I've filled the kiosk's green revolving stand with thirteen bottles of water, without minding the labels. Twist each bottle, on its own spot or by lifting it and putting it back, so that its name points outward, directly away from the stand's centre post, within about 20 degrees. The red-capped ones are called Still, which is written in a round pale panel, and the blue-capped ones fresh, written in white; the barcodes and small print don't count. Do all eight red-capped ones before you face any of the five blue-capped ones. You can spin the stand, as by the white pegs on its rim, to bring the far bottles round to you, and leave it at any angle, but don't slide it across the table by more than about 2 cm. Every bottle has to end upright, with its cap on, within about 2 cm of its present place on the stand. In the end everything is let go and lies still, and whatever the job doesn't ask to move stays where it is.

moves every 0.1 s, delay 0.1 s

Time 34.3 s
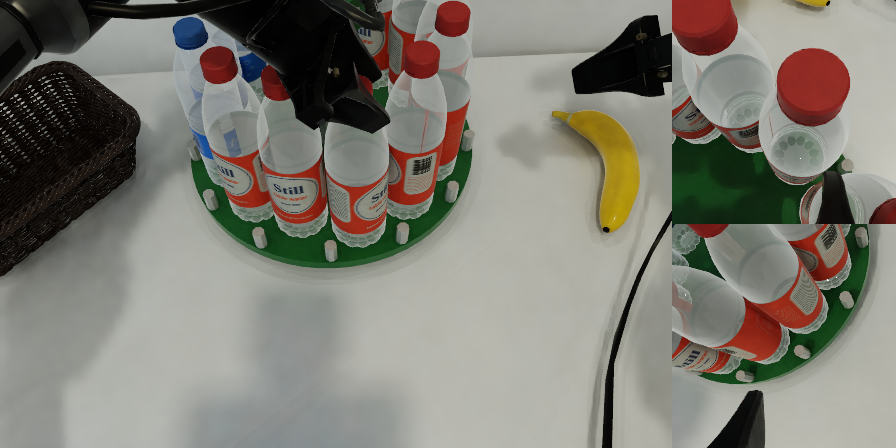C557 R553588339448574543584534543100 L503589336563577506510500401047

L496495504502483498500
L499495503502480498500
L500495502502477497500
L500495503502476497500
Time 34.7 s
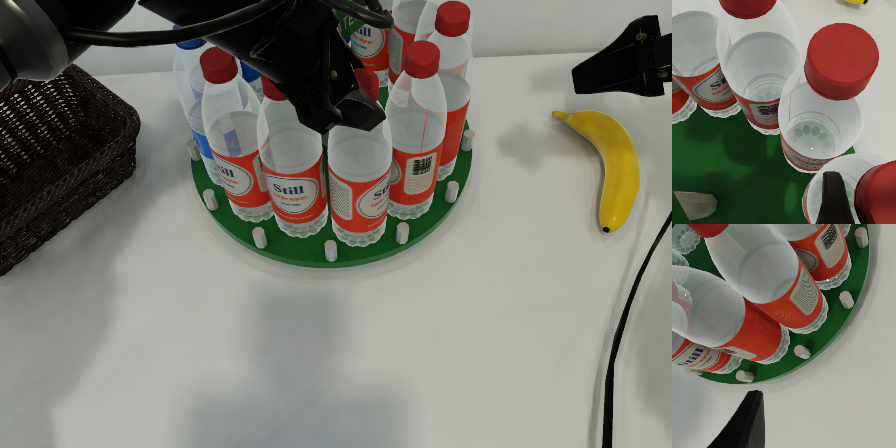C557 R553588339448574543584534543100 L502589336561577520530501404047

L500495503502476497500
L499495503502476497500
L499495503502484497500
L499495503502491498500
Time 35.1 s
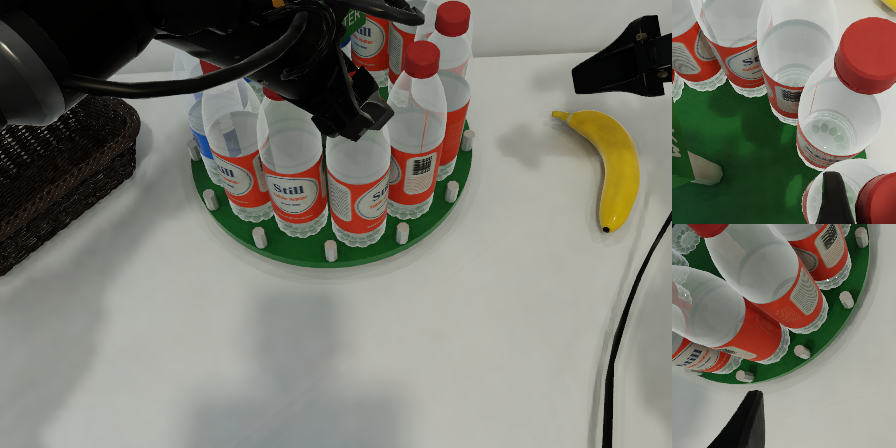C557 R553588339448574543584534543100 L502589337554577534552502415047

L500495502502497498500
L500495501501498498500
L500495501501499497500
L501495501502499497500
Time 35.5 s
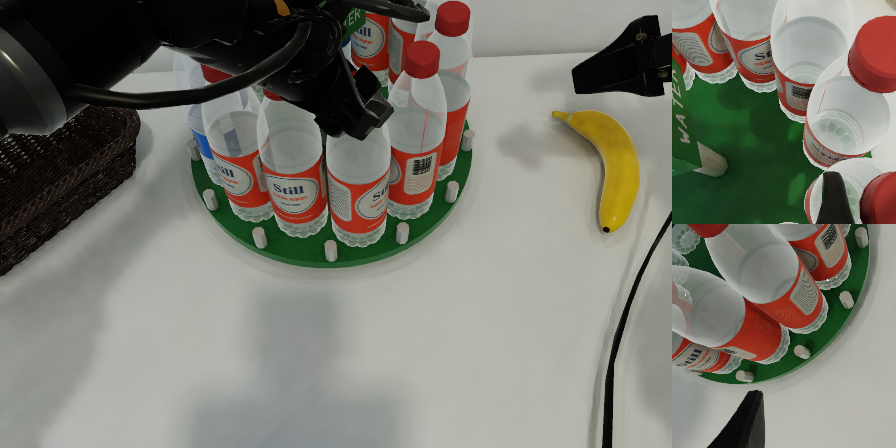C557 R553588339448574543584534543100 L501589337553577536554502416047

L500495501
L501497500
hold
hold
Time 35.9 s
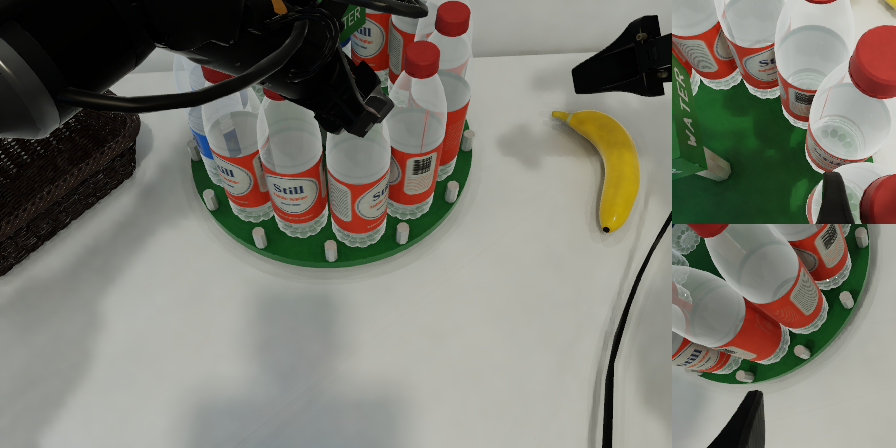C557 R553588339448574543584534543100 L502588337554575537554502416047

hold
hold
hold
L500500500500494500500
L499499501500487500500
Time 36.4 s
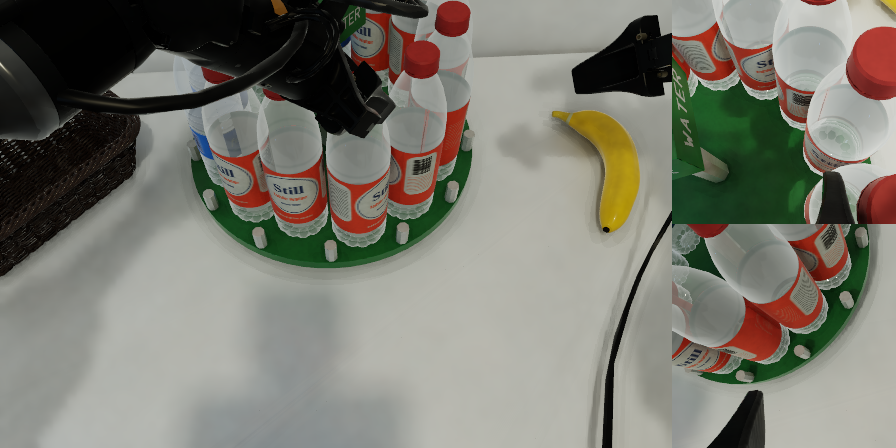C557 R553588339448574543584534543100 L502588337555575538555502417047

L499499501500484500500
L498500502500484500500
L496500500500489501500
L495500496500493501500
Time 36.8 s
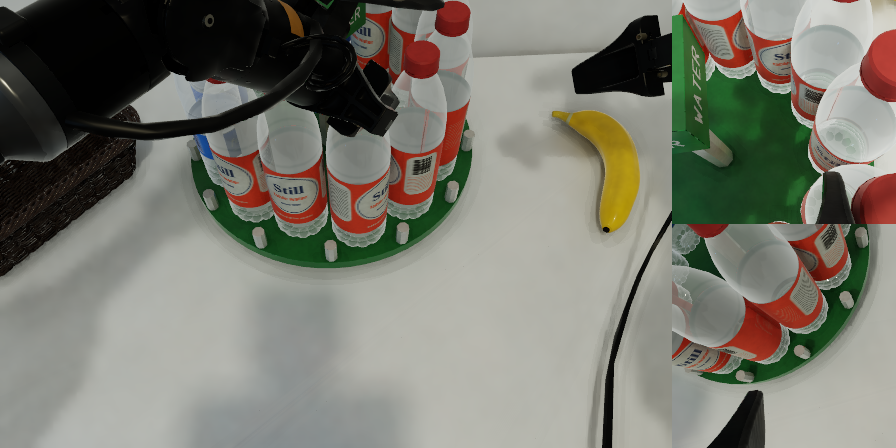C557 R553588339448574543584534543100 L502588337548575546568501427047

L496500497501496501474
L497500498501498501474
L499500500501499501486
L499501500500500501490
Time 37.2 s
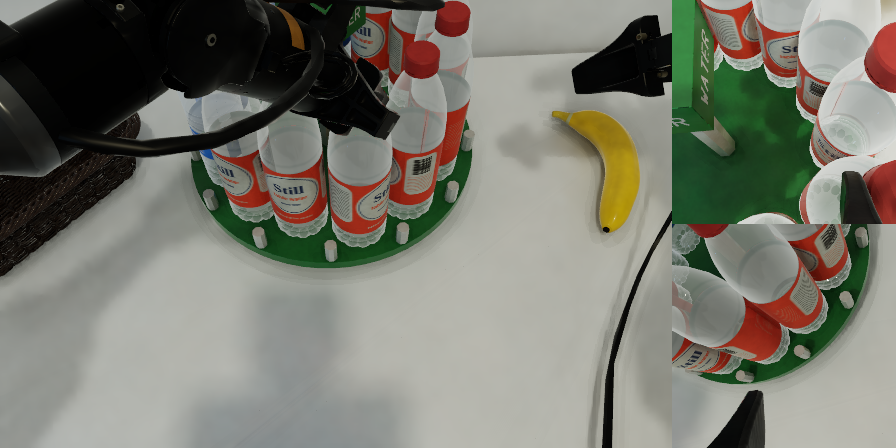C557 R553588339448574543584534543100 L501588336547575547570501429030

L499501500500500501491
L499501501500500501491
L503485505503503499490
L508470509506506496490
L509468510506512497490
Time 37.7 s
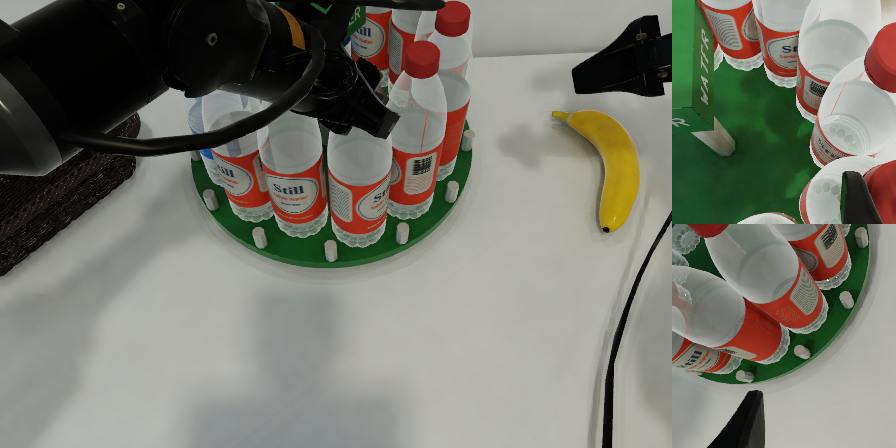C557 R553588339448574543584534543100 L501588336547576546568502427030

L508466509505516496490
L509469508505519495490
L509473506505520495490
L509477504504520495490
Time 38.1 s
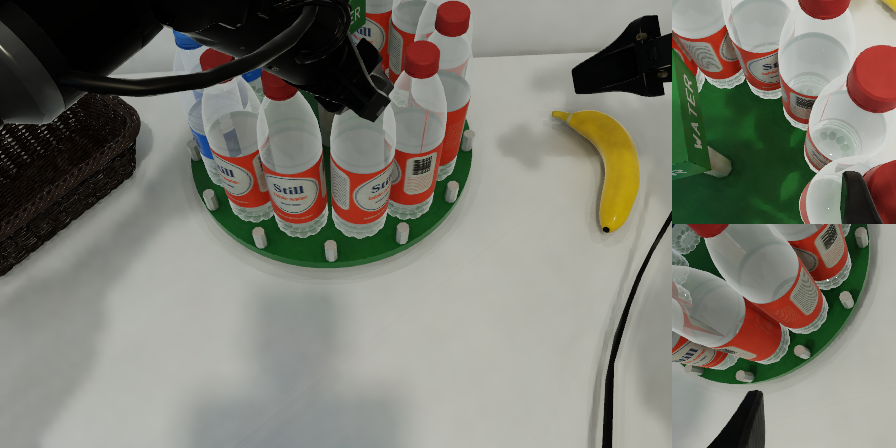C557 R553588339448574543584534543100 L503585338554576535552502415030

L508479502504521495490
L508479501503521494490
L508479500503521494490
L508478499503521494490
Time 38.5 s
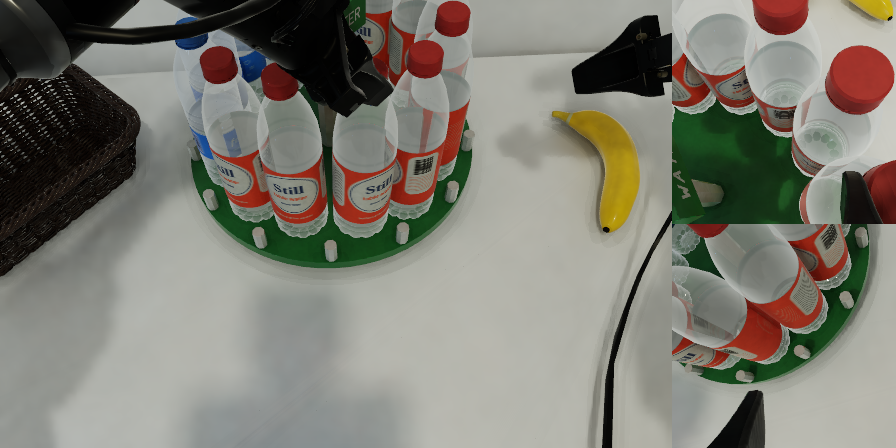C557 R553588339448574543584534543100 L503586338560577520531500405030

L507478497503522494490
L507478497504515494490
L507478497504508494490
L506486499503505494490
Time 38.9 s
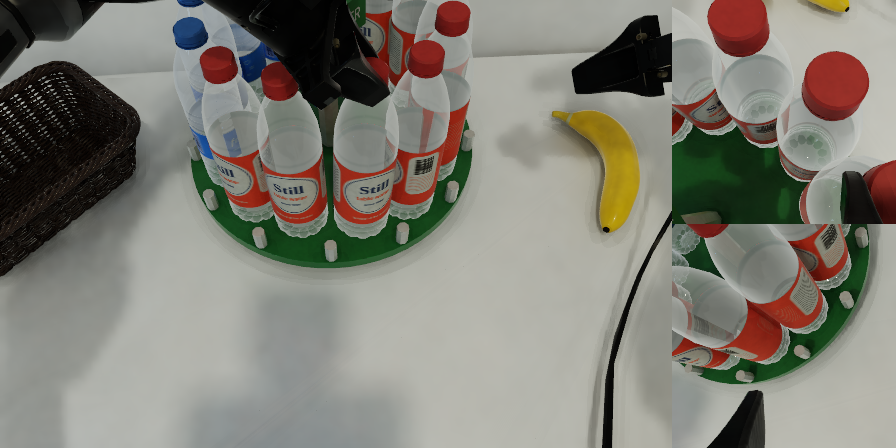C557 R553588339448574543584534543100 L503586337563577508513500401030

L506494500502507493490
L503502498501507496518
L499509496500505499518
L500494496501497497511
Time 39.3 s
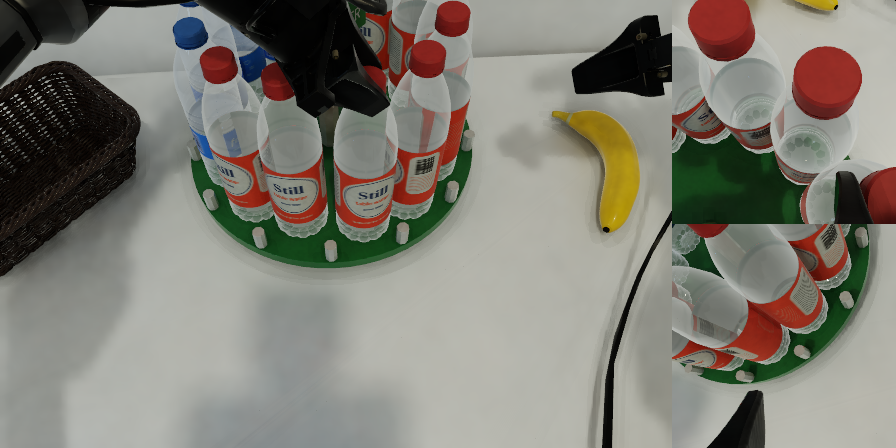C557 R553588339448574543584534543100 L504587337564577505507501400046

L500484498501491496500
L499477504502487494538
L498478509502485494538
L494486519502485495523
